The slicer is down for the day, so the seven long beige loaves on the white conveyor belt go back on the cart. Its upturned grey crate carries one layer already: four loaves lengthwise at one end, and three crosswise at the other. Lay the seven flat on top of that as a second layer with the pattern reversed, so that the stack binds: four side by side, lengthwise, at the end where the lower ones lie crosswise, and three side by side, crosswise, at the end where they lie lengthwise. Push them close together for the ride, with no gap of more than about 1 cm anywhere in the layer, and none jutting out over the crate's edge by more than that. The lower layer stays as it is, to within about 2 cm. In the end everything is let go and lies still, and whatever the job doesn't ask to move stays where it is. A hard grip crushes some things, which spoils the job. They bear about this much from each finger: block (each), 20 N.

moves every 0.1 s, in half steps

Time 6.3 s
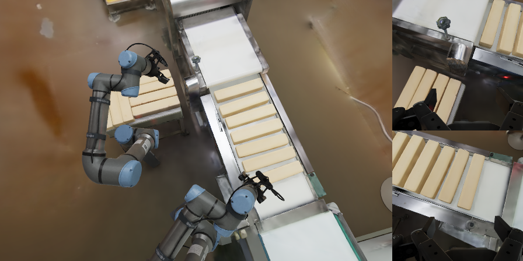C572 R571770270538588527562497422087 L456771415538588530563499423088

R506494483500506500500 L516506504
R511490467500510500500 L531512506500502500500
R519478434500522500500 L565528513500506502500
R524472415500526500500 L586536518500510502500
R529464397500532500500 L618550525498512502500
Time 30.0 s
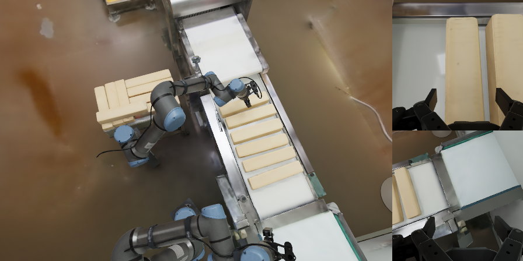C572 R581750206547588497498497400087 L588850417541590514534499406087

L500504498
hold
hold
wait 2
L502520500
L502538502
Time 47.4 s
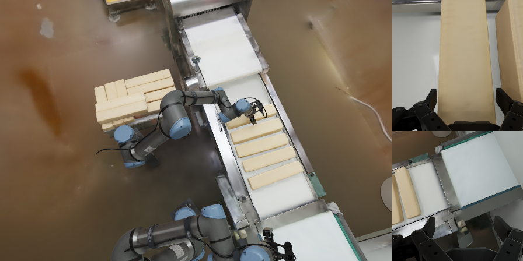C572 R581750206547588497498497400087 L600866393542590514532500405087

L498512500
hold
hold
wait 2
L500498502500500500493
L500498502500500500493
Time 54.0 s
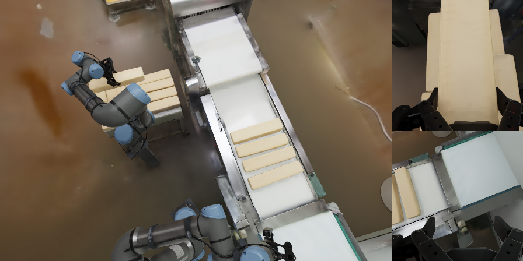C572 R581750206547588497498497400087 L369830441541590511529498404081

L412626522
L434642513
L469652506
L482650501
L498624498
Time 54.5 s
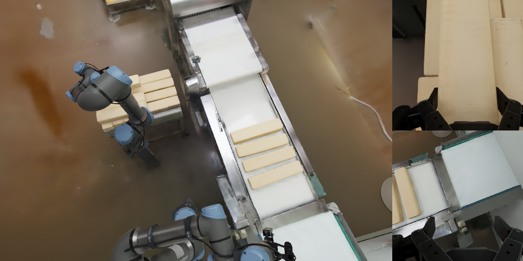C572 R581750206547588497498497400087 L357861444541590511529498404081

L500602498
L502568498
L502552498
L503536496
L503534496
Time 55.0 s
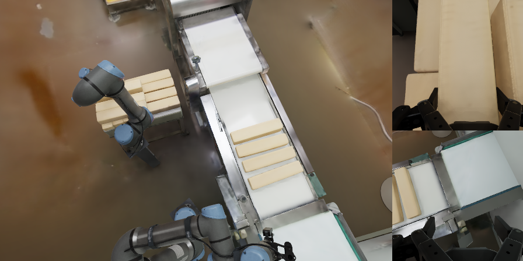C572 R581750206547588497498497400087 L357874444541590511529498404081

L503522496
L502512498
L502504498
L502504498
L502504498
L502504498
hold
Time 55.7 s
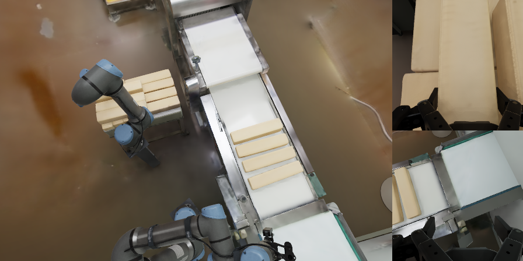C572 R581750206547588497498497400087 L357876444542590511529498404081

hold
hold
L500498498496500497507
L500496498492500497507
L498490498477500493507
L500484500465500491500
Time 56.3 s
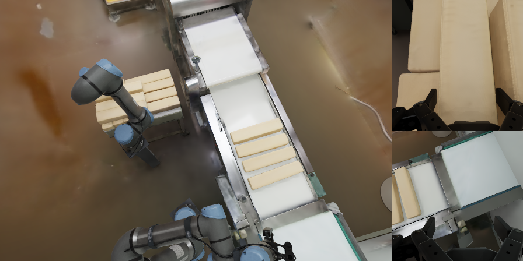C572 R581750206547588497498497400087 L357875444545589503529489405087

L500478502453500487500
L500476500452500485500
L501482494459500488500
L502486488469500492500
L507494477484500496500
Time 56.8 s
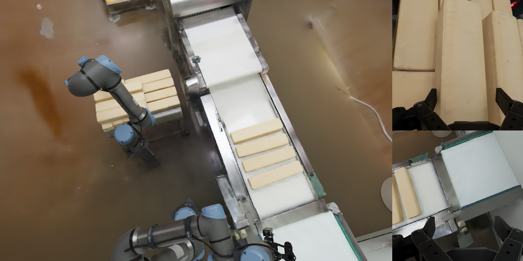C572 R581750206547588497498497400087 L358871443552583478527460413087

L508496471494500497500
L510500469
L508498475
L504500486
L501500492
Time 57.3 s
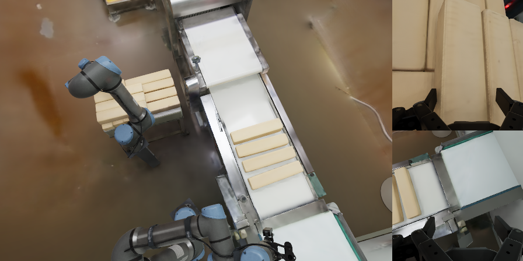C572 R581750206547588497498497400087 L359871438553581476527457414088

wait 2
L497496504
L497492508
L497474508
L499462504
L500426502
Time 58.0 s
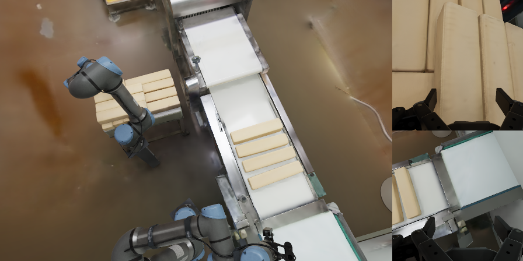C572 R581750206547588497498497400087 L359866438553581476527457414088

L500404502
L516372500506500503500
L535360497511500506500
L572366488523500507500
L595382483529500510500
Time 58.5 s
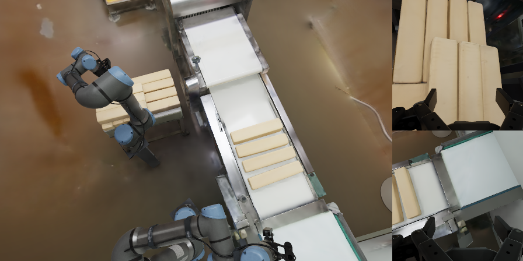C572 R581750206547588497498497400087 L367839437551585483528465410088

L625418473535502511500
L637438471535502511500
L648468466533502509500
L650480466529500508500
L653494463523500507500
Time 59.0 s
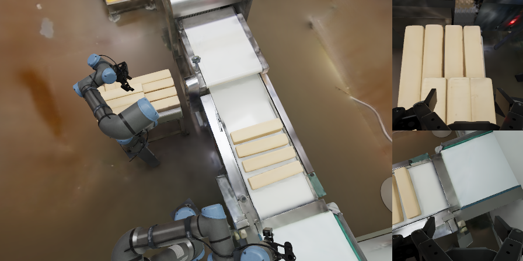C572 R581750206547588497498497400087 L398829430544590504529490405088

L653496463519500507500
L653500461514500504500
L653500461510500503500
L653500457
L653498457
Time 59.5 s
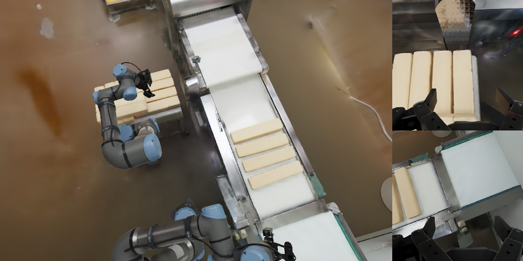C572 R581750206547588497498497400087 L433828421541590512529500404088

L654500455
L654500455
L652502455
L652500455
L650500452
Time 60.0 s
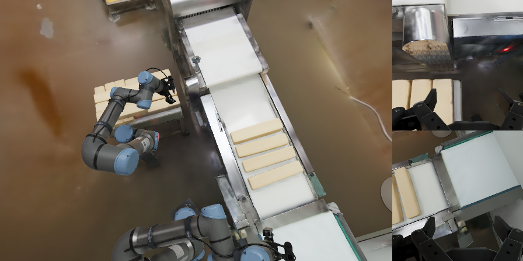C572 R581750206547588497498497400087 L463829412541590512529499404088

L652498453
L652500453
L652500455
L650498452502498498500
L652498453
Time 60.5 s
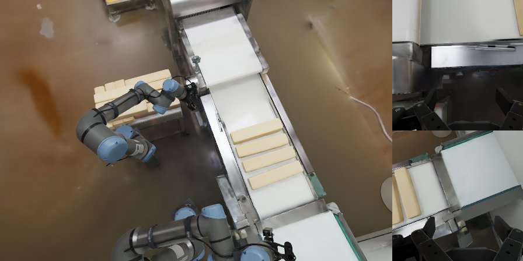C572 R581750206547588497498497400087 L501828400541590513530500404088

L652498451
L652500453
L650500450
L650500452
L652498451
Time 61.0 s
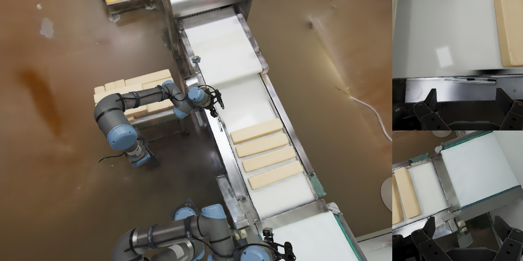C572 R581750206547588497498497400087 L534828389542590513530500405088

L650500450
L652502451
L650504450500498500500
L650508450
L649514448
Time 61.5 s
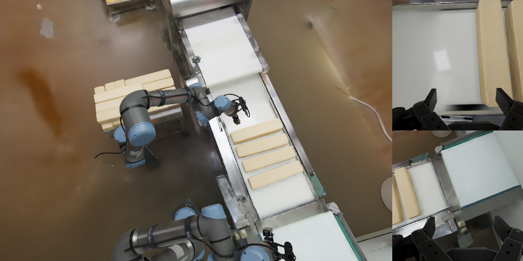C572 R581750206547588497498497400087 L568829379542590514531500405088

L648524450
L648530452
L642548453
L636560454
L604578464
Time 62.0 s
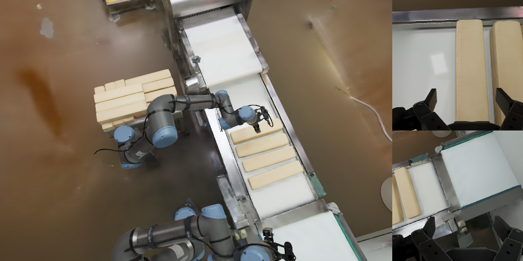C572 R581750206547588497498497400087 L600838368542590514531500405088

L578584475500498500500
L538574487
L521556493
L504528499
L500514498
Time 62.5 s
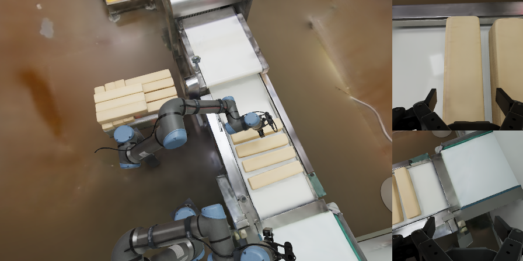C572 R581750206547588497498497400087 L607851366542590514532500405088

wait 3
L500516498
L500532500500502500500
L500548502
L498550502
L498548502
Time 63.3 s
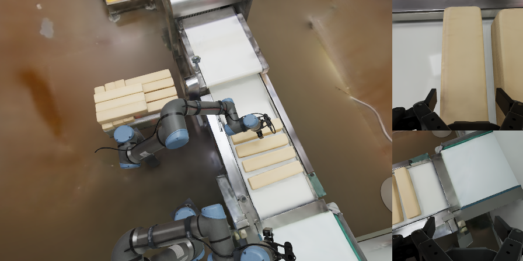C572 R581750206547588497498497400087 L607858366542590514531500405088

L500546500
L500542500
L500540502
L498524502
L500512500
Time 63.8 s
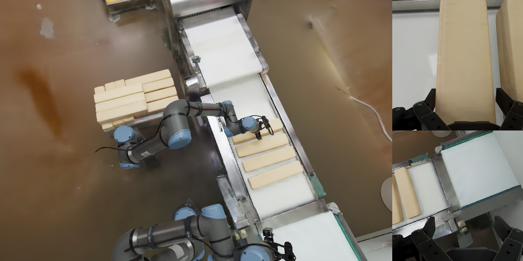C572 R581750206547588497498497400087 L607866366542590514531500405088

hold
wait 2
L500500502500502500491
L500500502500502500491
L500500502500502500491
hold
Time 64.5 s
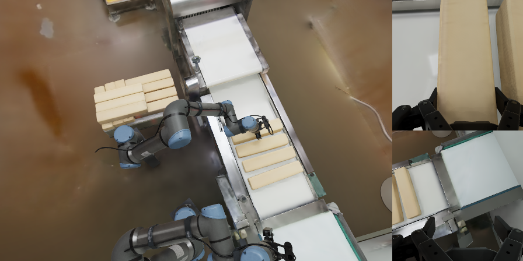C572 R581750206547588497498497400087 L607866366542590513530500405079

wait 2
L500490500
L500478500
L500458500
L504436501
L504416501
L502404500
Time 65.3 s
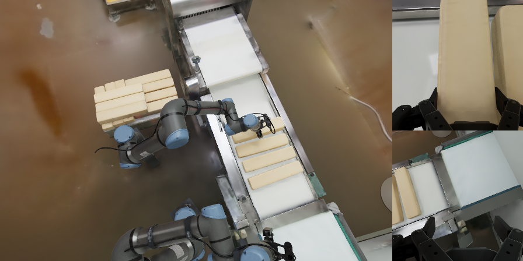C572 R581750206547588497498497400087 L607856366541590513530500405079

L502416500
L502434500
L504464501
L502478500
L502490500
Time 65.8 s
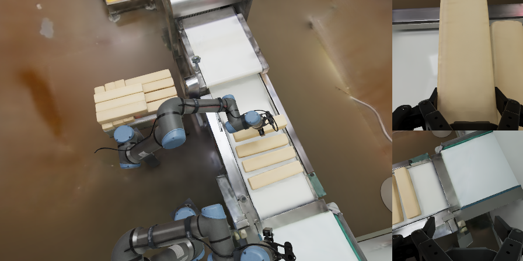C572 R581750206547588497498497400087 L607847366541590513530500405079

L502492500
L502492500
L502492500
L502492500
L502494500
hold
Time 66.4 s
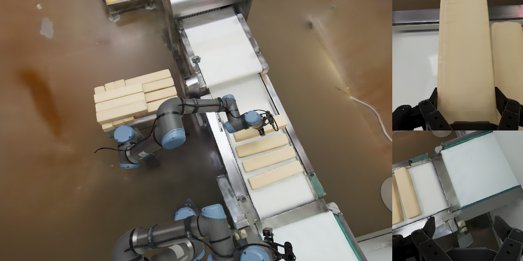C572 R581750206547588497498497400087 L607846366542590513530500405079

hold
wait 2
L498482502
L496464501
L475434509
L457418516
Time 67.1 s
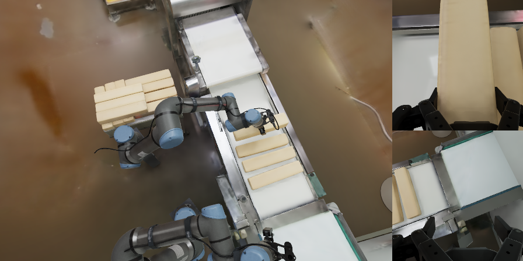C572 R581750206547588497498497400087 L606840366542590513530500405079

L415414531498500500500
L390424539
L362444547496500501500
L358454551
L351474552
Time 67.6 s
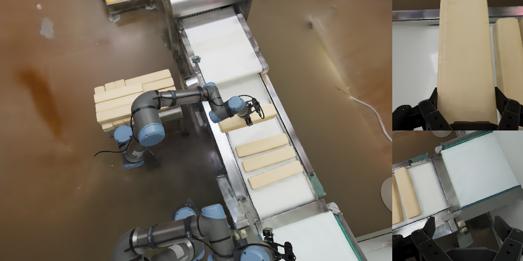C572 R581750206547588497498497400087 L582824375542590512530498405079

L351482552
L349492552
L349496552498500500500
L349500554
L349502552
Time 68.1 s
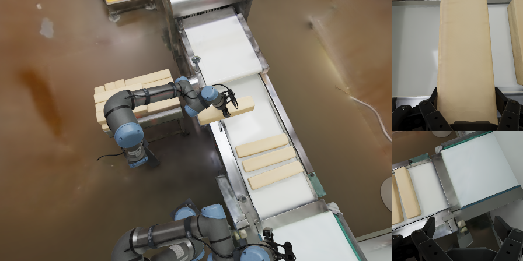C572 R581750206547588497498497400087 L545821388542590511530498405079

L349504554
L349504552
L349504554500502500500
L349504552
L349504552
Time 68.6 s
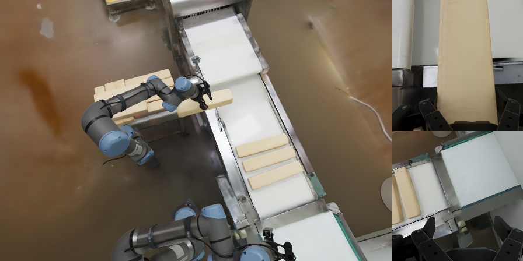C572 R581750206547588497498497400087 L515821398543590511529498404079

L349504552
L349504552
L349504554
L349504552
L349506554
